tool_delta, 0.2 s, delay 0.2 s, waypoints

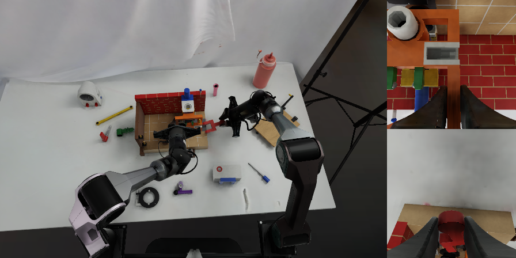R 115 869 438, -52 85 8, 5 12 -99, 25. L -67 794 401, -7 50 86, -100 0 -8, 11. Camera 940, -1 91 42, 100 1 0

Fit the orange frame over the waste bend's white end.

R491494516500503527475 L500501500501500500489
